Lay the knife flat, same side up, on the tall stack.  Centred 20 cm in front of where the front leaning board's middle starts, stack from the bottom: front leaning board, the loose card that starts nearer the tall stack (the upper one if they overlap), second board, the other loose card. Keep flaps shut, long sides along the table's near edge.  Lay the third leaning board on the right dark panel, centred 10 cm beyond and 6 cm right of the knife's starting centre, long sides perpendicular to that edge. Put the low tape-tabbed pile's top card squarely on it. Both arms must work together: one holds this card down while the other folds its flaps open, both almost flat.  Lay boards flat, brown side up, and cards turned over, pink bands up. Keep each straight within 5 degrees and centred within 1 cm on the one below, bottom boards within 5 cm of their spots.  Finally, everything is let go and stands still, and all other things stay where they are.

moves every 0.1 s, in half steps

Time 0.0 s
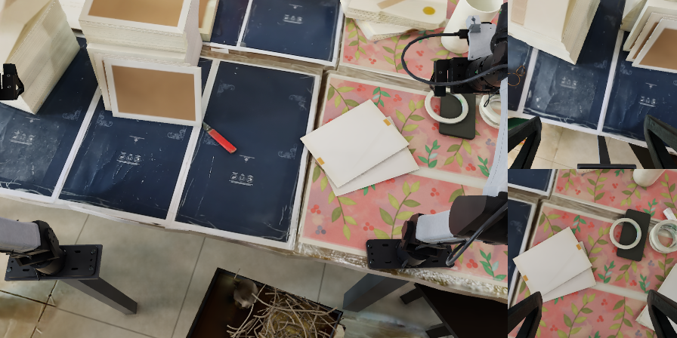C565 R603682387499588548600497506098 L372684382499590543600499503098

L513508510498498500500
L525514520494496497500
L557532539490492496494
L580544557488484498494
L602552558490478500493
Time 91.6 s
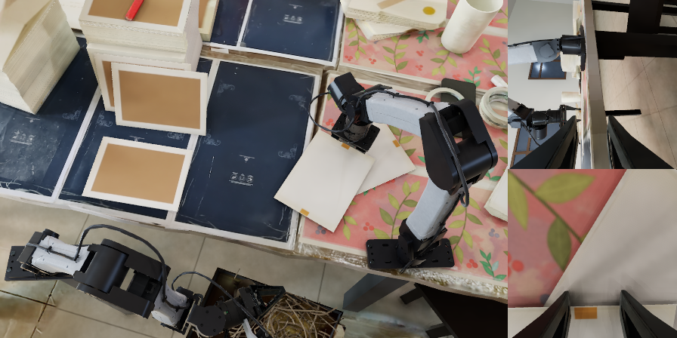C565 R565754391513597519586499449047 L519755295589514543490599489030

R466496460
R466496460501496504500
R468496461499496506500
R468496459499496506500
R466496458499496506500
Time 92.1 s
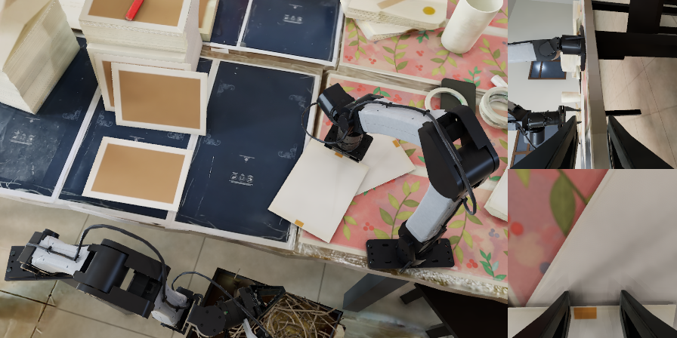C565 R561755385513597520587499451047 L519755295589514543490599489030

R466496456499496506500
R468496457
R468496457
R468496457497498506500
R468496457
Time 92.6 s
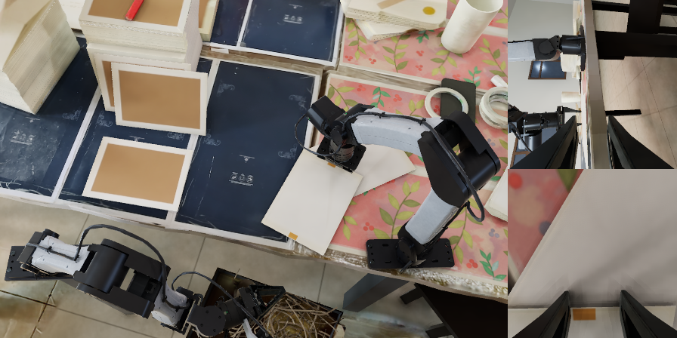C565 R556755378512597520588498453047 L519755295589514543490599489030

R468496457
R471496455
R473496455
R473498453
R473496453
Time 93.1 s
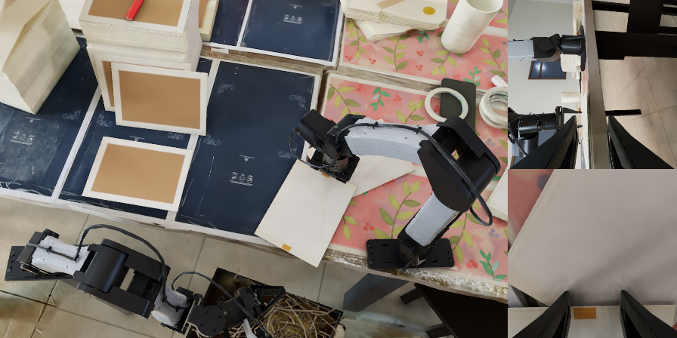C565 R551755371512597520589499454047 L519755295589514543490599489030

R473496453
R474496456
R474496458
R479496464
R482496471
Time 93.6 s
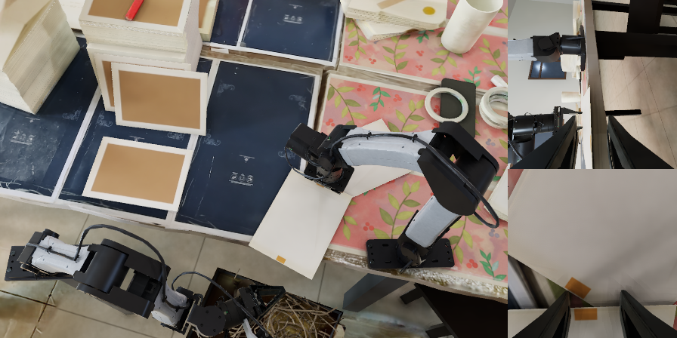C565 R548755364512597520588498453047 L519755295589514543490599489030

R487496478
R491496482
R492496485
R492496487497496504500
R492496487497496504500
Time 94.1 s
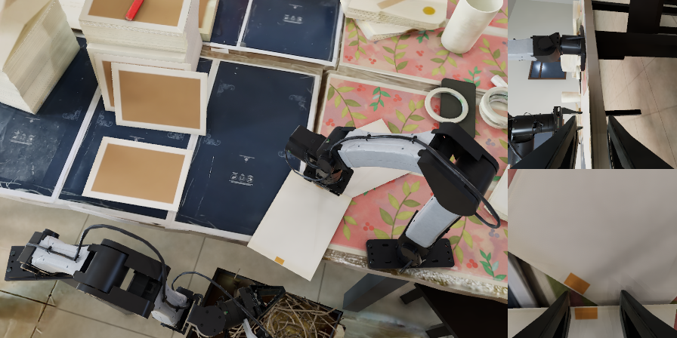C565 R547755363512597520588499452047 L519755295589514543490599489030

R492496487497496504500
R491496491
R495496495
R496496499
R498496502
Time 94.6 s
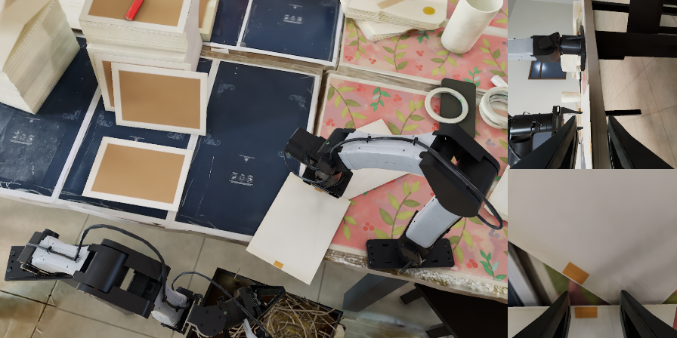C565 R546755361510598518589499454047 L519755295589514543490599489030

R497496504
R499496504
R499496504
R499496506
R499498506
R501498504
R501498504
R501498504
R499498504
R499498504
R501498504
R499496504502500502500
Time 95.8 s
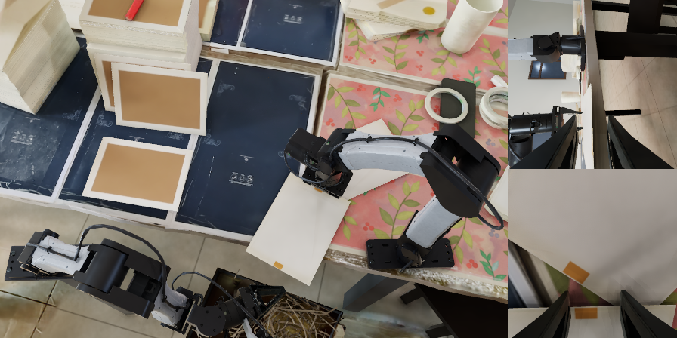C565 R546755361510598518589499454047 L519755295589514543490599489030

R499492504
R499488506503500505500
R496478510505500509500
R496468514508500513500
R491454521508490515500 L504500501
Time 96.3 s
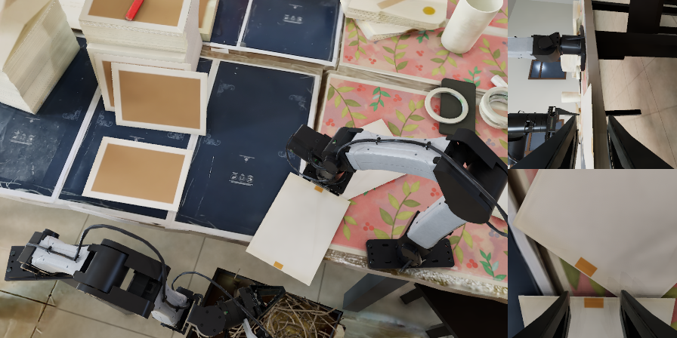C565 R545750363504597523589507454047 L519755295589514543490599489030

R488444524505478517500 L508502503
R482440536498450512500 L510502504
R469434546492424511500 L512502504500502500500
R463434553492400511500 L512502500
R463436553492384511500 L510502498
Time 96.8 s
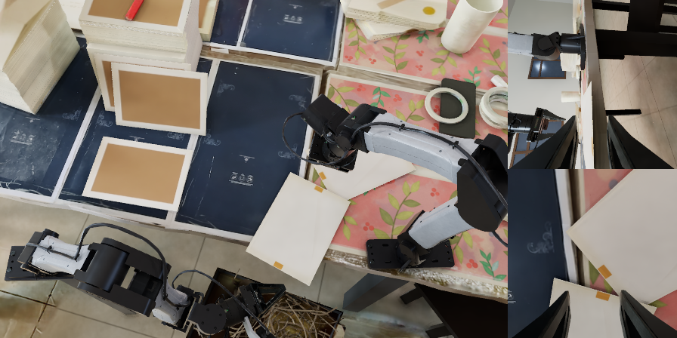C565 R544737371491597521598513484047 L520755296589514543490599489030

R468440552496374514506 L511502496
R467440554502368516506 L509502495
R471436554511366522506 L509502497
R473432557518366525500 L509502497
R481428560528366529500 L506502499
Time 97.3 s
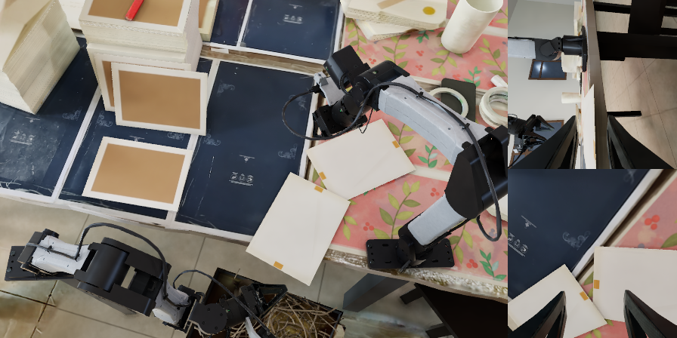C565 R543723383472595512583518553054 L521754295590514542490599489030

R485424560538368532500 L504506499
R491422559545374533505 L500508500
R493422558551380534505 L500506500
R491438545546402531500 L500504500
R489454535538422526500
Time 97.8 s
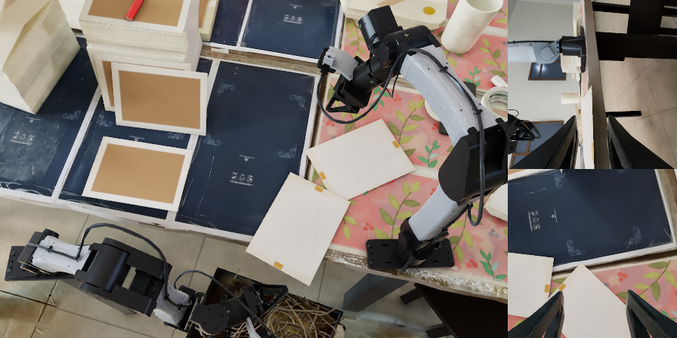C565 R545708394452587511530505595059 L521755295590514542490599489030

R485474518521448519500
R484486512512468516500
R487494508504480513500
R489498508500488512500
R490498511498492510500
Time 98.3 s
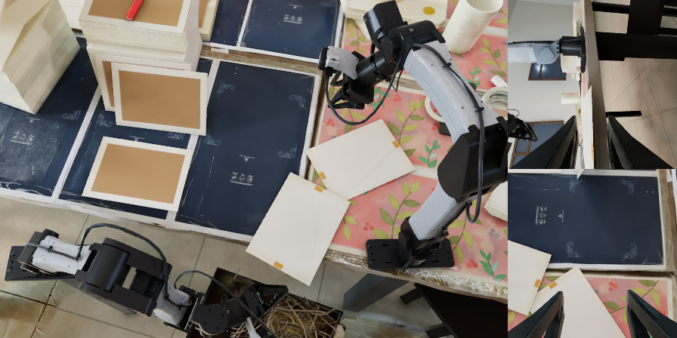C565 R545706395447584509513498599059 L521755295590514542490599489030

R490498511496494510500
R493498507497496508500
R493498503499498506500
R496496501
hold
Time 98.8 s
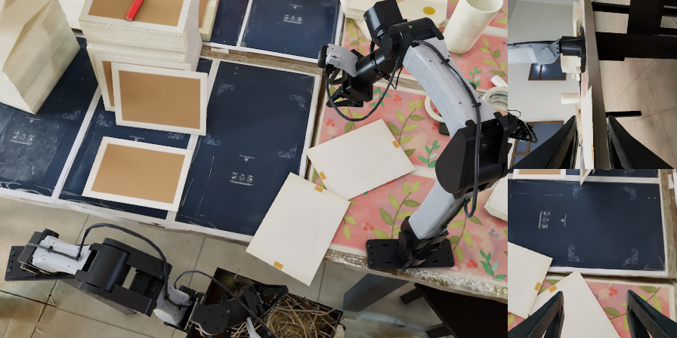C565 R543706396444582506511500599059 L521755295590514542490599489030

hold
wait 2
L501500506
L504502511
L512504524
L517504533
